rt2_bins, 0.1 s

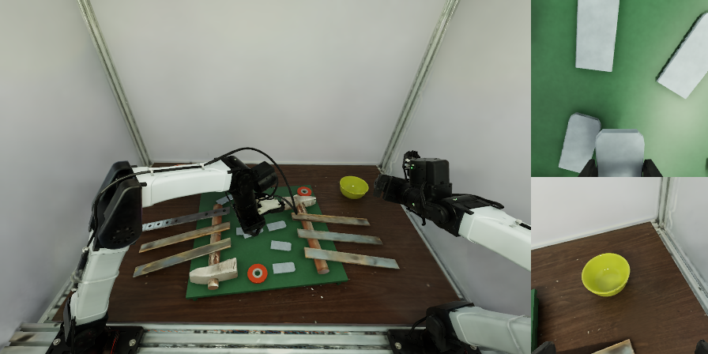R 349 -377 215, 87 -12 -48, -20 -97 -11, 88. L 279 41 92, 9 -14 -99, -91 -40 -2, 29. Camera -167 7 665, 77 0 -63, 1 -100 1

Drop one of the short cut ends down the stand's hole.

0 128 128 128 128 128 128 0 138 126 127 126 126 124 222
